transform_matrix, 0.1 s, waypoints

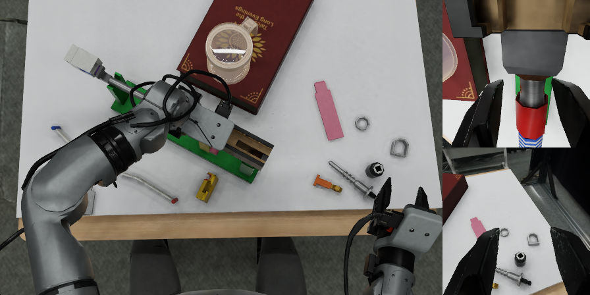R 187 -284 212, 88 -33 -34, -35 -94 0, 44. L 334 37 118, 10 -13 -99, -85 51 -15, 42. Camera 125 -11 952, 18 -1 -98, -4 -100 0
right matrix: 0.316 -0.347 0.883 0.187 -0.116 -0.938 -0.327 -0.284 0.941 0.001 -0.337 0.212; gripper: 0.044
left matrix: -0.523 -0.846 0.103 0.334 -0.851 0.510 -0.128 0.037 0.055 -0.155 -0.986 0.118; gripper: 0.042

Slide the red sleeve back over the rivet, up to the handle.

right matrix: 0.313 -0.346 0.884 0.187 -0.119 -0.938 -0.325 -0.285 0.942 -0.003 -0.335 0.212
left matrix: -0.521 -0.848 0.096 0.341 -0.852 0.509 -0.124 0.055 0.056 -0.146 -0.988 0.113
